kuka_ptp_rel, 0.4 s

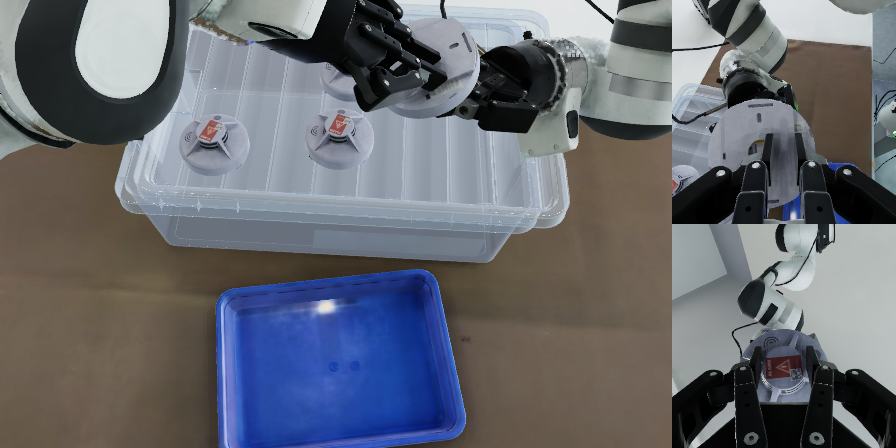R joints 30 16 -20 -111 103 51 70, 414 -42 451, -55 71 44, -75 -65 11, 45. L joints -26 -24 -14 -114 -42 128 56, 390 -33 506, 22 -72 -65, -97 -23 -7, 20. Camera 1 13 910, 50 4 -87, 7 -100 -1

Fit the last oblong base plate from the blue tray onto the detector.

R: PTP_REL {A1 0.04, A2 0.01, A3 -0.06, A4 0.00, A5 0.01, A6 0.01, A7 0.00}
R: GRIP(5.2)
L: PTP_REL {A1 -0.02, A2 -0.56, A3 0.47, A4 0.50, A5 -0.20, A6 -0.42, A7 0.21}
L: GRIP(32.1)
